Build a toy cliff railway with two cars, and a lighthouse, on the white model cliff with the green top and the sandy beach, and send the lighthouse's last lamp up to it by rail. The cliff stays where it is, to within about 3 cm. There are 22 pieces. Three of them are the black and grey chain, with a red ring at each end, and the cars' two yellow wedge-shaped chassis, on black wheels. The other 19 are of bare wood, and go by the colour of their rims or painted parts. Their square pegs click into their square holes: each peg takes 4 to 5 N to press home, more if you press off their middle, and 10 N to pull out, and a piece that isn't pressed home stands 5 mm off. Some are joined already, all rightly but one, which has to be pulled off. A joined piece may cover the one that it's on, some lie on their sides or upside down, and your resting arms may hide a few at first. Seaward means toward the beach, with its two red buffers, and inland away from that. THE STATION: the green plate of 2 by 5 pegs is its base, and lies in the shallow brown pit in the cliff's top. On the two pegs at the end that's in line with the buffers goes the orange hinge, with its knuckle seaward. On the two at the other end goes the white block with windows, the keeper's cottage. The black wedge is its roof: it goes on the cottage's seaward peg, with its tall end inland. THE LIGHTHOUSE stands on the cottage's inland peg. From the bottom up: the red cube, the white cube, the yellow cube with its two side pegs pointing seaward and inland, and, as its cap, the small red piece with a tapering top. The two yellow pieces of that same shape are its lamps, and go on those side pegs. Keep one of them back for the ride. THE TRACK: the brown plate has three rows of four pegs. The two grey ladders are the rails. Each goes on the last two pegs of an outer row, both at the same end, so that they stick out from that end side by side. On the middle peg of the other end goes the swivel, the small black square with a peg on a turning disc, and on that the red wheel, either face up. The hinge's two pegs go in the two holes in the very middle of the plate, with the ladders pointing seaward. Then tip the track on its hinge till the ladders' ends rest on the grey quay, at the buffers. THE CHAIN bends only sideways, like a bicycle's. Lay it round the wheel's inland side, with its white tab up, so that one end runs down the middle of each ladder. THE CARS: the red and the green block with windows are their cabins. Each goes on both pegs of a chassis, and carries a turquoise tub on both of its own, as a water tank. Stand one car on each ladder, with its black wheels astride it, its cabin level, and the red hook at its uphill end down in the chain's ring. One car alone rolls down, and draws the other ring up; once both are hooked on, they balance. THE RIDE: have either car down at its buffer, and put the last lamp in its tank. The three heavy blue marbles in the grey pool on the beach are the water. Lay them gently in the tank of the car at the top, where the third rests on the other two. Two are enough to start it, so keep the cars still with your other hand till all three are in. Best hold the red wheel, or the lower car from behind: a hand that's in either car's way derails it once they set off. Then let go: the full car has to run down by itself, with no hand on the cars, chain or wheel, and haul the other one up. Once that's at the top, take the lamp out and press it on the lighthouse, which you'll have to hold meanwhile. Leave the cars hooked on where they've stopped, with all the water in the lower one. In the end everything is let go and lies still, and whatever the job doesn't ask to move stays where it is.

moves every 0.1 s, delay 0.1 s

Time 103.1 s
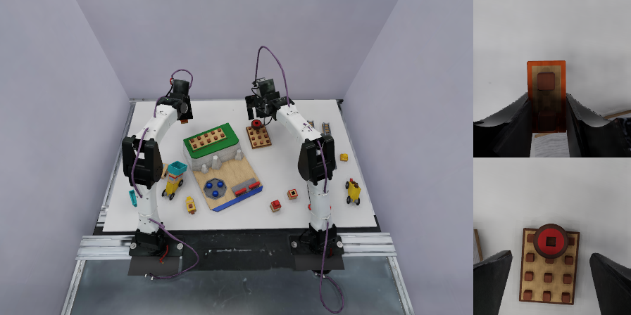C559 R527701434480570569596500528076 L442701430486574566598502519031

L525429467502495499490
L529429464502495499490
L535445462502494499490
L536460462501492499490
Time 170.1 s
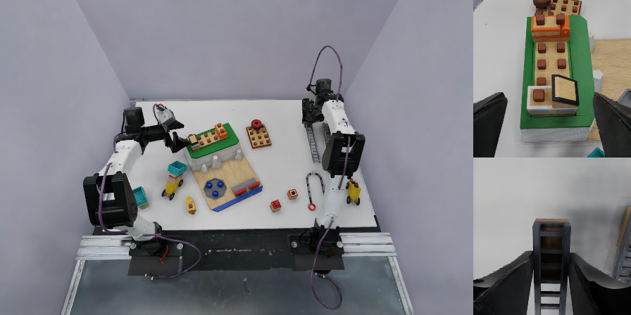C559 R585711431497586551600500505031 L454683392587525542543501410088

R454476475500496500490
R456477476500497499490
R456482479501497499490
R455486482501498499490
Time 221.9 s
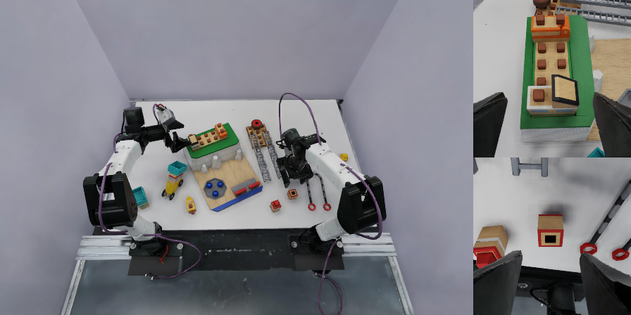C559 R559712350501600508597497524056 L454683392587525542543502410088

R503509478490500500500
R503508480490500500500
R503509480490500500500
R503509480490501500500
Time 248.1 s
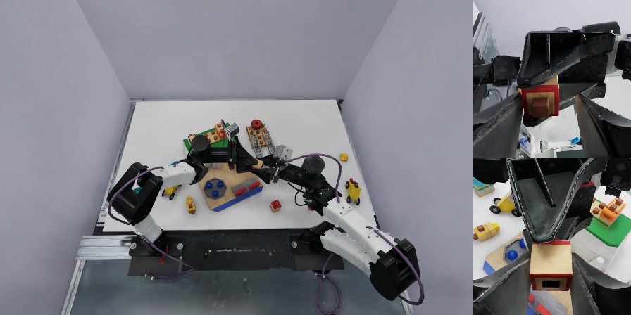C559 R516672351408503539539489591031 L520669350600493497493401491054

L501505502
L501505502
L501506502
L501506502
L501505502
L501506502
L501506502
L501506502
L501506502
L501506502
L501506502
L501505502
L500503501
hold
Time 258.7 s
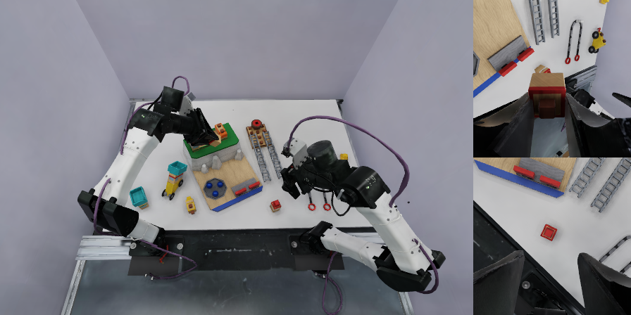C559 R543666333451572549571500571052 L483660369562568539571430508031

R500496499 L461525534495485526490
R500496499 L460524534496485526490
R500496499 L460522535496485526490
R500496499 L460522534497485526490
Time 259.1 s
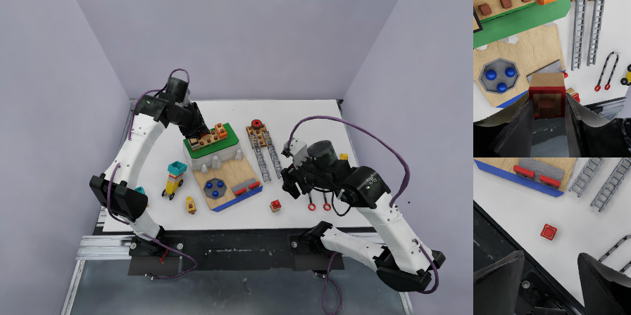C559 R543665333451572549571499571052 L472666381535583544585452522031

R500496499 L469516524497489519490
R500496499 L470516520497489518490
R500497499 L472513517497490516490
L473511519498490515490
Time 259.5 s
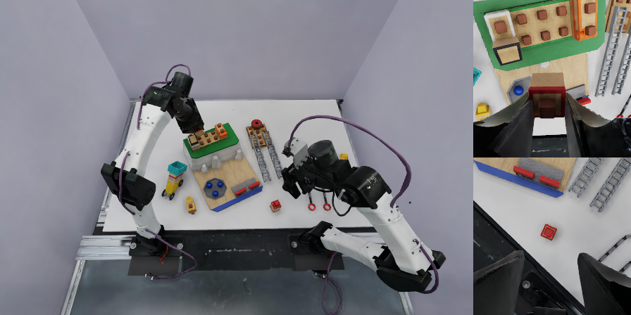C559 R543665333451572550571500570052 L465671389514588545590470531031

L478511516498492512490
L480511513497493511490
L482509511497493509490
L484507511498494508490
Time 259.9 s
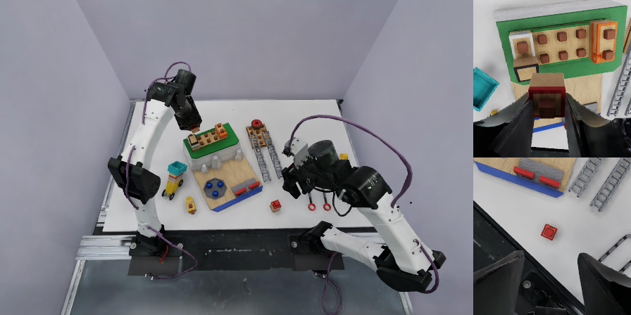C559 R543665333451572550571500570052 L461673393503589545591479536031

L484508509498494507490
L485508507498494507490
L487507507498495506490
L488506508498495505490
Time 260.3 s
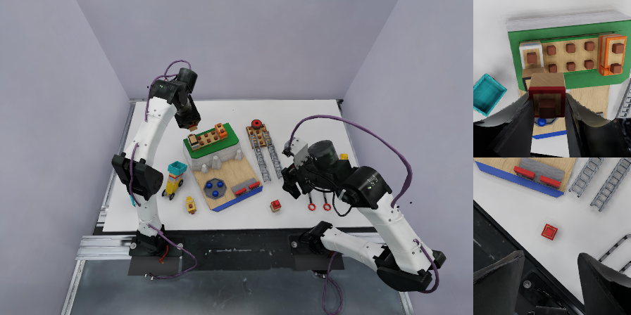C559 R543665332451572550571500570052 L458674396495589545591486539031

L488507508498495505490
L489507506498495505490
L490507504498496504490
L492506502498496503490
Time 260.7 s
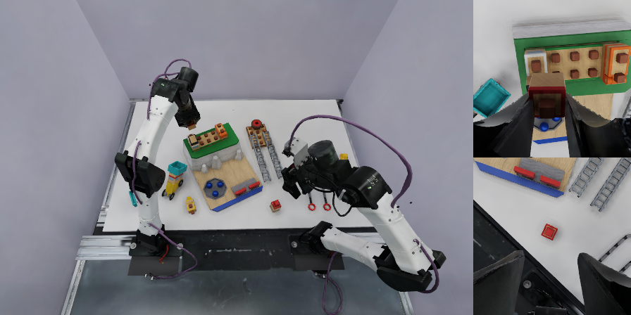C559 R543665332451572550571500570052 L457674398490589545591489541031

L493505502498497501490
L494505502498497501490
L494504502498497501490
L494505502498497501490
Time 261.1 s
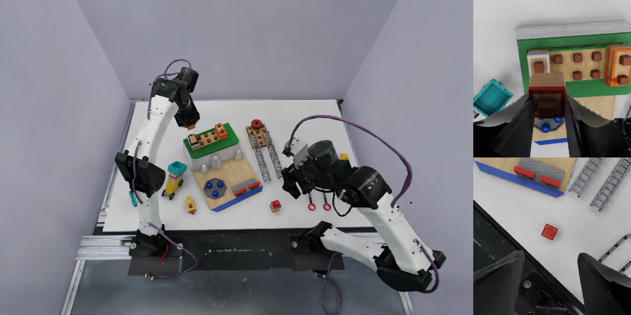C559 R543665332451572550571500570052 L456674398489589545591490541031

L495505502498497501490
L494506501498497501490
L494506501498497501490
L494505502498497501490
L495505502498497501490
L495506502498497501490
L494506502498497501490
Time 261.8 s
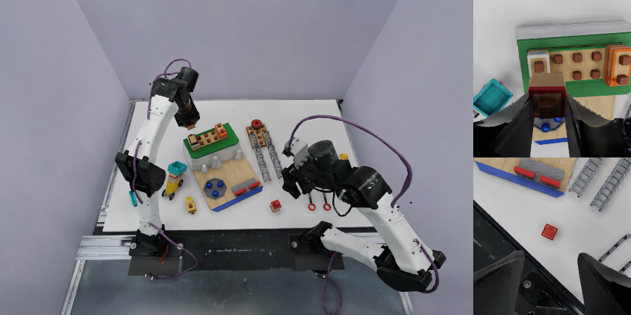C559 R543665332451572550571500570052 L456674398489589545591490541031

L495506502498497501490
L495506502498497501490
L495506502498497501490
L495506502498497501490
L495506502498497501490
L495505501498497500490
L496503501
L497500500
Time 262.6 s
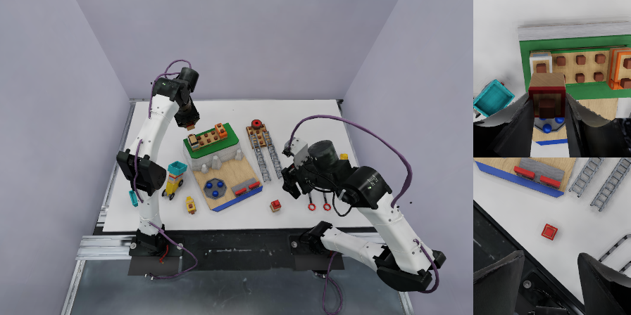C559 R543665332451572550571500570052 L455676398488589543590492542031

hold
hold
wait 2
L500500500
L500501499
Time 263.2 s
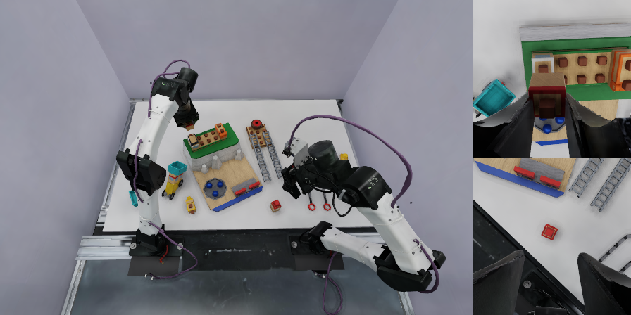C559 R543665332451572550571500570052 L455676399487590543590492543031

L500506499499500500490
L500510498498500501490
L500515498496500501490
L500518498496500501490
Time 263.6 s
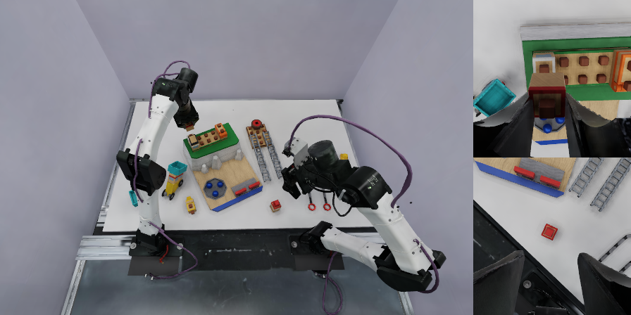C559 R543665332451572550571500570052 L454677398487590541590493544031

L500519499496500501490
L500520499496500501490
L500517501497500500490
L501512502
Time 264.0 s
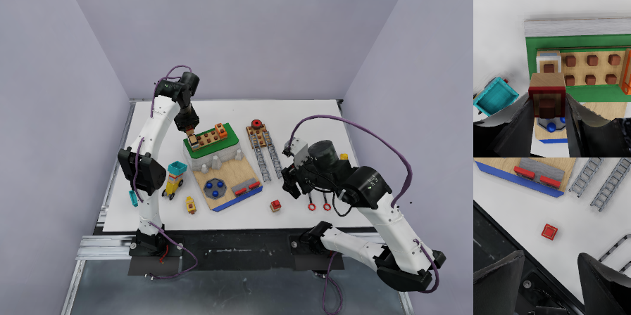C559 R543665332451572550571500570052 L454681397485592537590497544031

L501512502
L502513501498500500490
L502514500
L502511500498500500490
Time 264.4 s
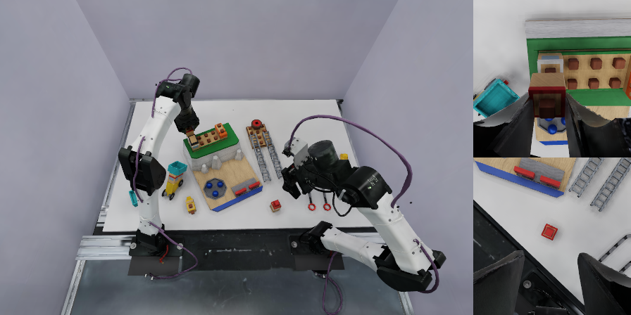C559 R543665332451572550571500570052 L453684397485592536590498544031

L502512500
L502510500
L502510500
L502509500
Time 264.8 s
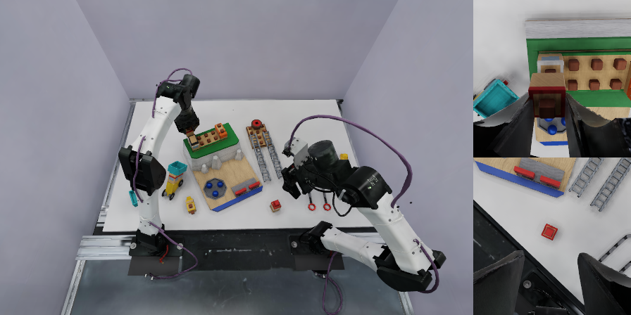C559 R543665332451572550571500570052 L454684397485592535589498545031

L502509500
L502509500
L502509500
L502508500
L502508500
L502507500
L502506500
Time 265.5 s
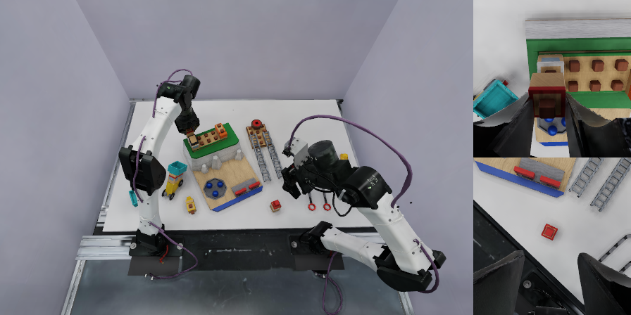C559 R543665332451572550571500570052 L453685397484592535589498545031

L502506500
L502505500
L502505500
L501504500
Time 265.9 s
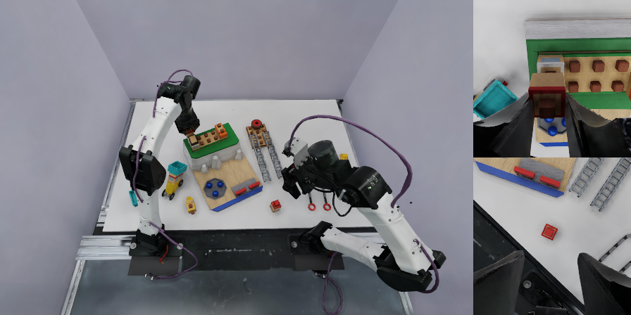C559 R543665332451572550571500570052 L454686397484592535589498545031

L502503500
L502503500
L502502500
L502502500
L502502500
L502503500
L502502500
L502502500
L501502500
L501502500
L502502500
L502502500
L502502500
L502502500
L502502500
L502502500
L502502500
L502502500
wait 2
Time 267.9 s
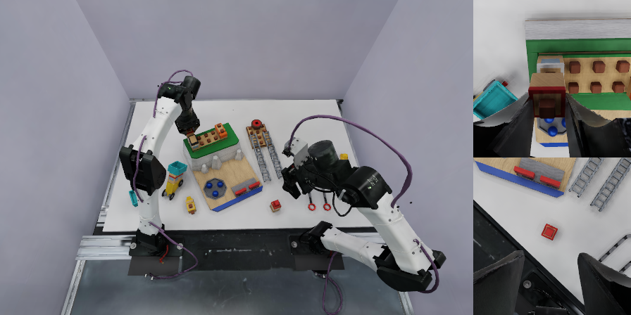C559 R543665332451572550571500570052 L454686397484593534589499545031

hold
hold
hold
hold
hold
hold
hold
hold
hold
L501500499
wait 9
L500499500
L500500500
L500503500499500500490
L500505501
L500507501498500501490
L501510502
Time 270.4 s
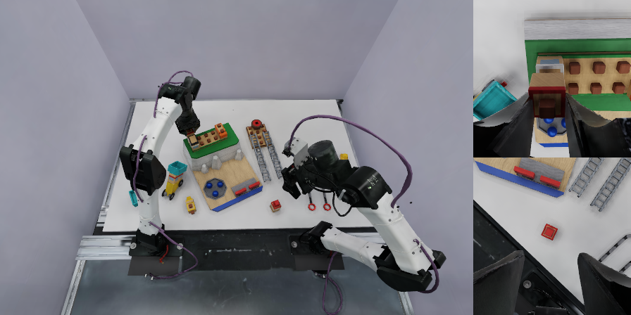C559 R543665332451572550571500570052 L454687397484593534589499545031

L501511502497500501490
L500513502497500501490
L500512503497500501490
L501513503496500501490
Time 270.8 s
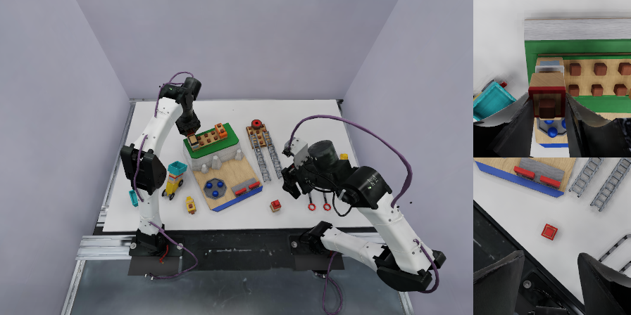C559 R543665332451572550571500570052 L454688397484593533589499545031

L501515502496500501490
L501516502495500502490
L501520499494501502490
L500518496494501502490
L500515496495500501490
L500515494494501501490
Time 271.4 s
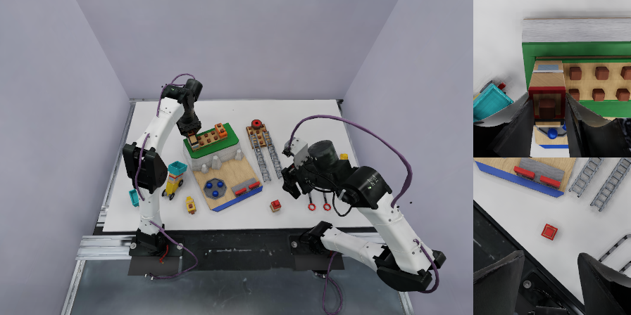C559 R543665332451572550571500570052 L454691398484594531589501545031

L500517492493501501490
L500520490492501501490
L500520489492501502490
L500522488491501502490
L499523487490501502490
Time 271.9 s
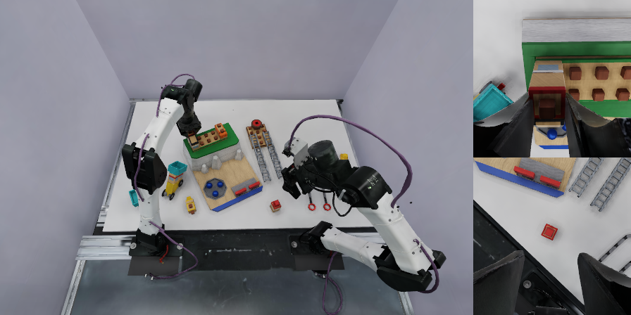C559 R543665332451572550571500570052 L454691398484594531589500545031

L499523487489501502490
L499523487489501502490
L499523487489501503490
L499523487489501503490
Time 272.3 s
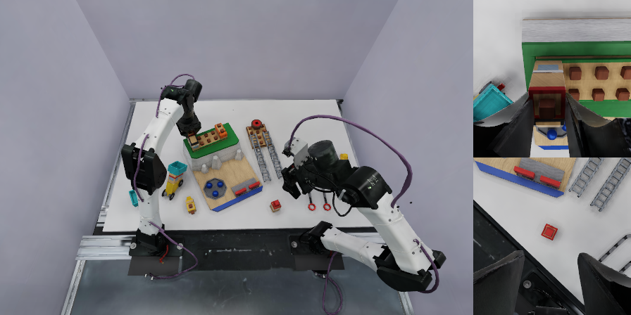C559 R543665332451572550571500570052 L454691398484594532589500545031

L499523487489501502490
L499523487489501502490
L499523487489501503490
L499523487489501503490
L499508495496500501490
L500493504503500499490
L500493503503500499526
L500494503503500499526
L501494503503500499522
L501494502
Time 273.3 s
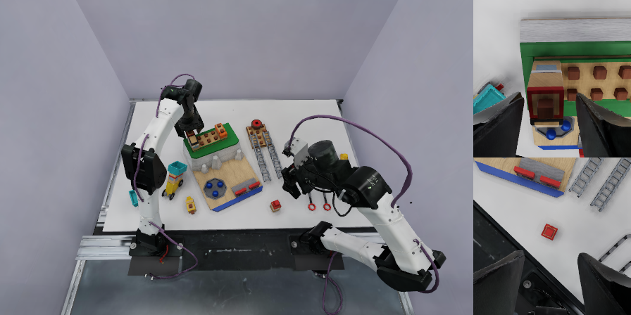C559 R543665332451572550571500570052 L454691398485594532589499545054

L500494501
L500494500
L500495500
L500495500
L499494500
L499493501
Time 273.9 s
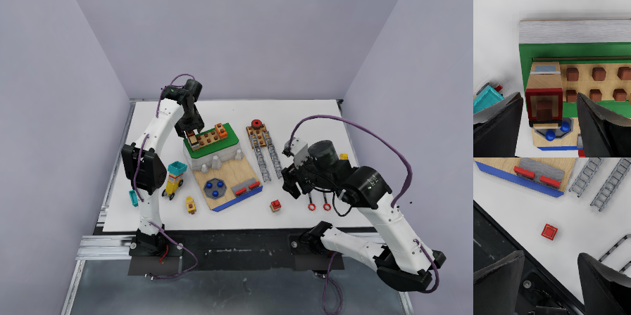C559 R543665332451572550571500570052 L455691398485593533589498545056

L499493501
L500493500
L500493500
L500493500
L500493500
L500493500
L500493501
L499493501
L499493501
L500493501
L500493500
L500493500
L500493501
L500493500
L500493500
L499493501
L499493501
L499493501
L500493500
L500493500
L500493500
L500493500
R500499504500501500500 L500490500
R501498507501502501500 L500487500
R504495519501505501500 L500478499505500499500
R506492530502508502500 L500470499507500498500
R507488542504511503500 L500463496508500498500
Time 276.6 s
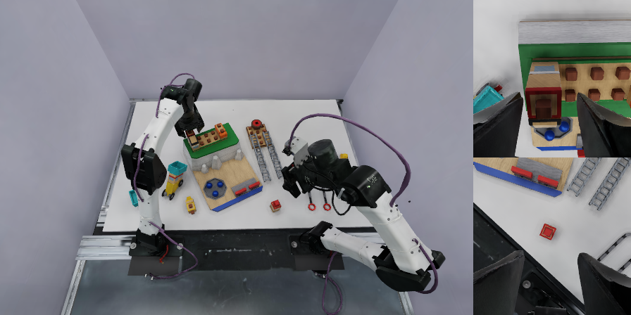C559 R544665334454572551574500568052 L455690399486593534589498545056

R504484547506510504500 L501455495509500498500
R502483543506508505500 L501454494509500498500
R503480544507508505500 L503458489508502498500
R504480545508508505500 L505465483506504499500
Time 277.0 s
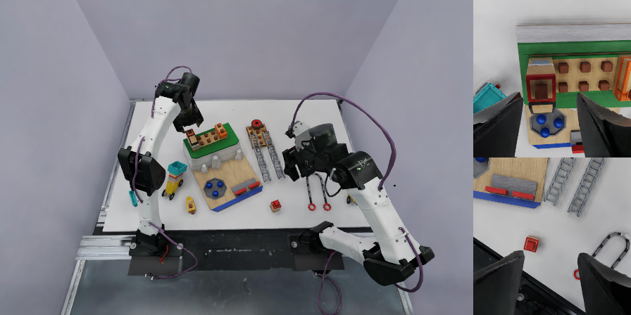C559 R547664347461573556582500557052 L455681399488591540589492545056

R505478545509508505500 L506470480504506500500
R505479548509509505500 L511474475503509500500
R505479550508510505500 L513478470502512500500
R506479549508510505500 L515482467501515501500
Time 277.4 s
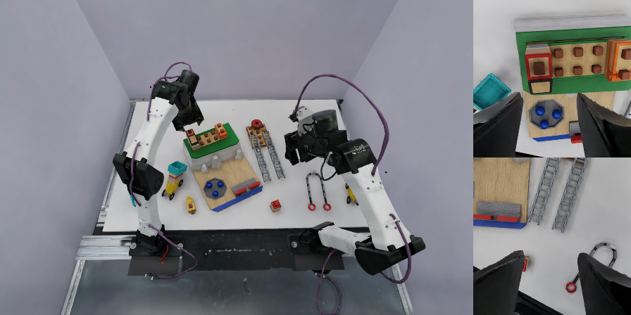C559 R549661360466570563588499548052 L457675395491589545591489541056

R508479550508511504500 L517487461500518501500
R509479550508513504500 L519490459499520502500
R510478549508513504500 L520494460499520502500
R510480546508513504500 L522493460499521502500
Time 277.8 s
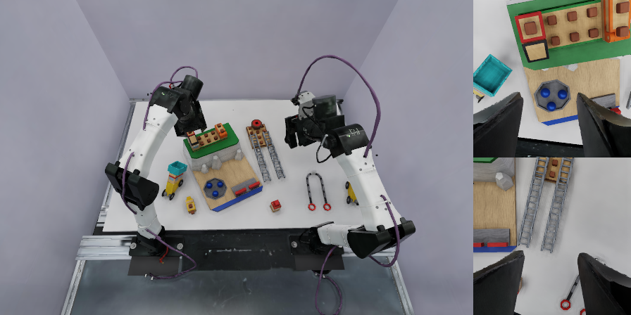C559 R550658374470567568591499541052 L463671384497589545596489527056

R512481542508513504500 L522494459499522502500
R511482536508512503500 L521494463499520502500
R510483529507510503500 L520495461499521502500
R508484523506508502500 L520495459499521502500
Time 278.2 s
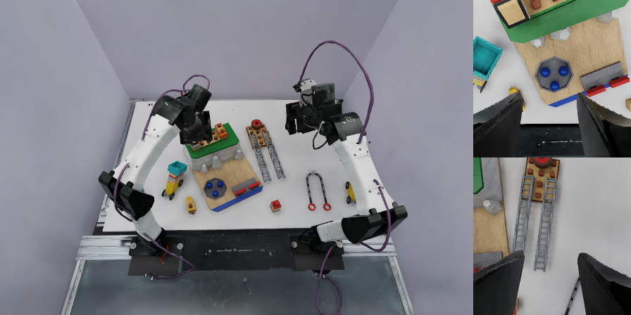C559 R552656384475564573594500533052 L469669374504589545599490511056

R508486518505507502500 L517497460498520503500
R507488514505506502500 L518496458498521503500
R507490510504505502500 L518496457498521503500
R506491508504504502500 L516499459498520504500
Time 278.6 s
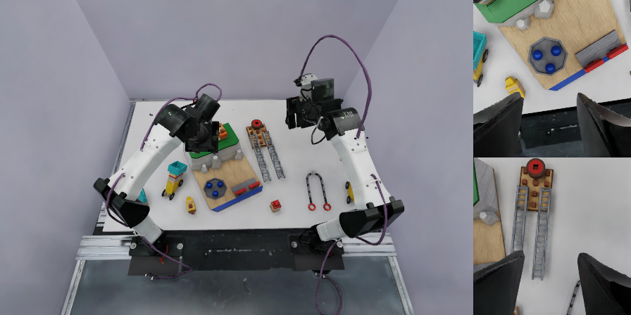C559 R553655388478562575596499529052 L477667361513589543599491490056

R506491507504504502500 L520502460498521504500
R506491507504504502500 L523506462498521504500
R506492506503503502500 L521507469498519504500
R505492506503503502500 L524514474499519504500
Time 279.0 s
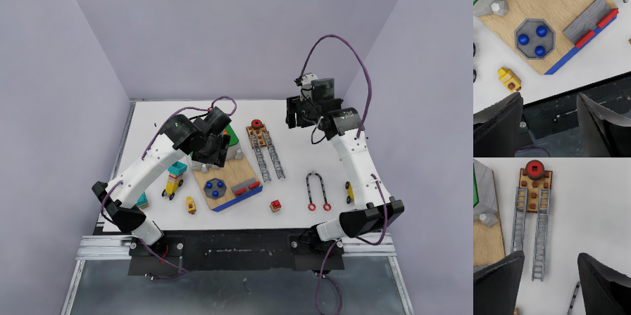C559 R553654389478562576596499528052 L484668350519590539595492471056

R505492506503503502500 L528517480499519503500
R505492506503503502500 L531521484500519503500
R505492506503503502500 L537522488501519502500
R505492506503503502500 L541526493501519502500
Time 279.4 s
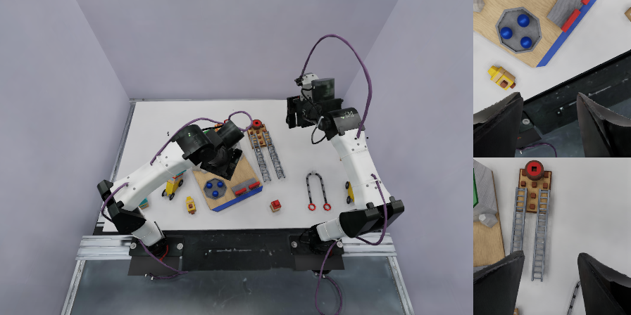C559 R553654389479562576596499528052 L491672342523591534589495455056

R504492506503503502500 L544531495500520502500
R504492506503503502500 L535525498500515502500
R504492505503503501500 L535525497500516501500
R503493505503502501500 L536524496501517501500
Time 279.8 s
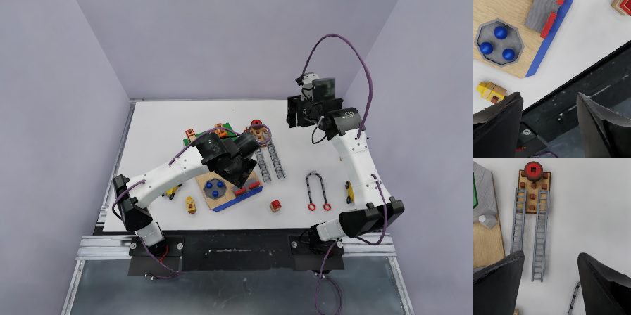C559 R553654389479561576596500527052 L501679340525592530582496442056

R503494505503502501500 L541528493501519501500
R503494504502502501500 L534525494500516502500
R503494504502502501500 L535526494500516502500
R503494504502502501500 L535526494501517501500
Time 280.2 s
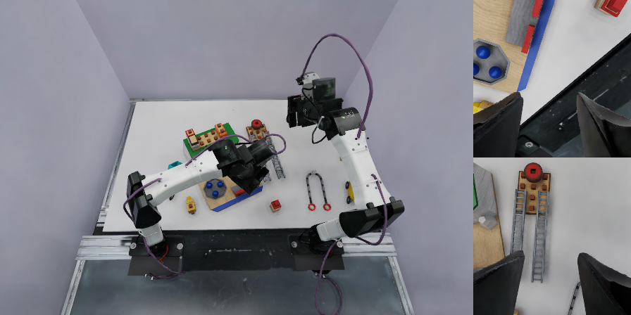C559 R553654389479561576596500527052 L511686338528593526573497431056

R503495504 L541527493501519501500
R503495504 L535521493501516500500
R503495504 L537521494501517500500
R503495504 L539517495502517498500
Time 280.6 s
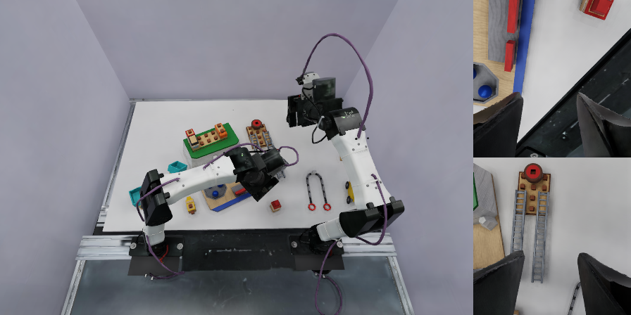C559 R553654389479561576596500527052 L519695335527594521563499422056

R503495503 L543516495502518497500
R503495503 L538515494501516497500
R503496503 L533514495501515498500
R503496503 L529510496501513498500
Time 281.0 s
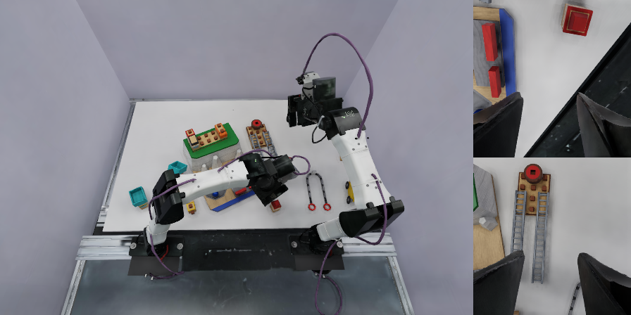C559 R553653389479561577596500526052 L527700334529594518553500415056

R503496503 L528507497502512498500
R503496503 L526506496501511498500
R502496503 L521506496501510498500
R502496503 L518505497501508498500
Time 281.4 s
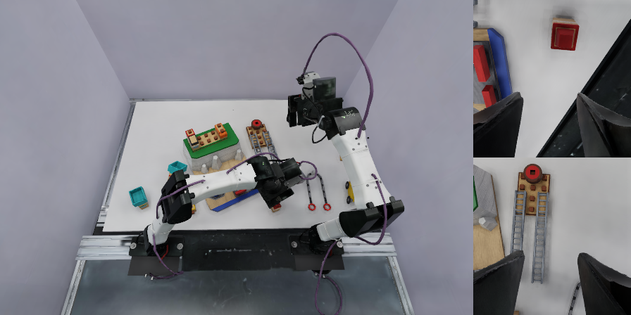C559 R554653389479561577596500526052 L533704333531594516546500411056

R502496502 L515503498501507498500
R502497502 L516503497500506498500
R501497502 L517504497500507498500
R501497502 L517505496500507498500
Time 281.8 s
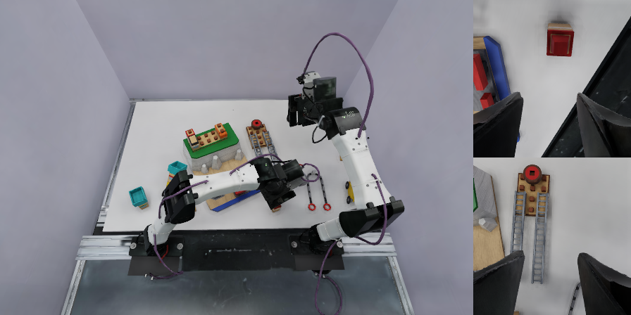C559 R554653390479561577597500526052 L535705333531594515542500409056

R501497502 L516504496500507499500
R501497502 L514502497500506498500
R501497502 L512500498500505498500
R501497502 L508500497500504499500
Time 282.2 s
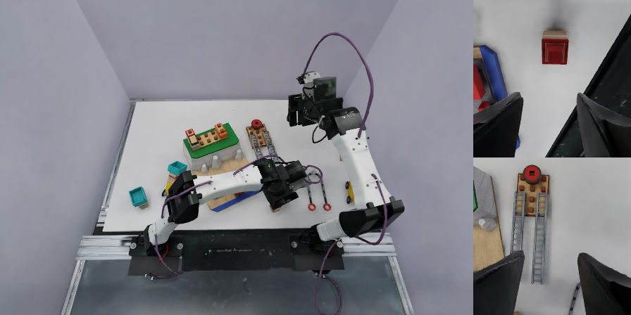C559 R554653390480561577597500526052 L537707332532594514540500408056

R501498501 L508500498500504499500
L508500498500504499500
L508500498500504499500
L508500498500504499500
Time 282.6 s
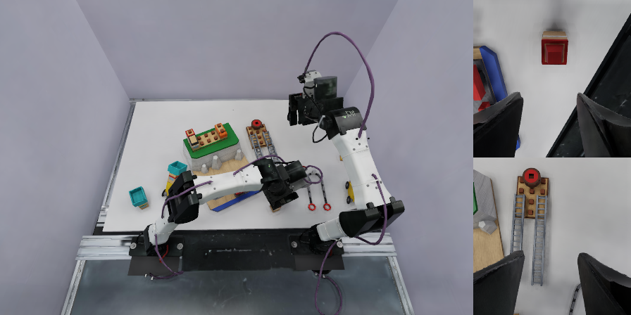C559 R554652390480560578597500525052 L537707332532594514539500408056

L507501498500503499500
L506501497
L503501497
L503500498
